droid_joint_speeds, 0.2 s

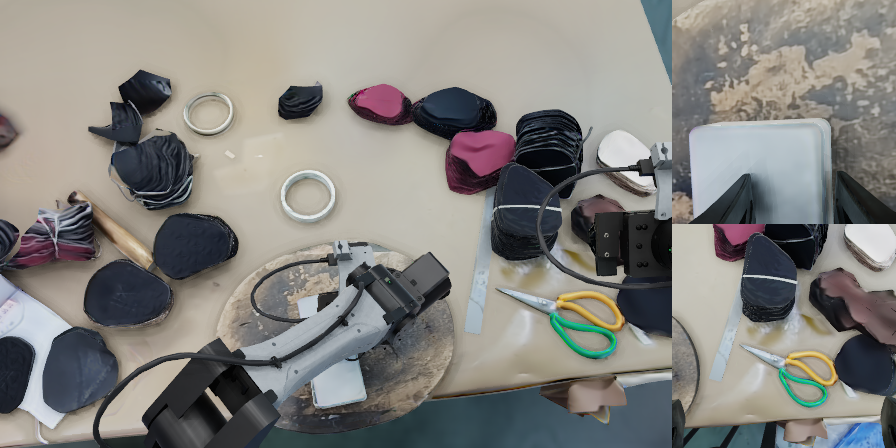R joints -15 76 97 -83 -7 -12, 271 -332 315, 48 0 -88, -1 -100 0, 97. L joints -55 119 88 -61 -26 -58, 283 9 63, 35 26 -90, 10 -96 -24, 42. Camera 4 36 1017, 40 -3 -91, -8 -100 0

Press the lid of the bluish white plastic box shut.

[0.00, 0.00, 0.00, 0.00, 0.00, 0.00, 0.00, 0.00, -0.04, 0.05, -0.07, 0.00, 0.01, 0.59]
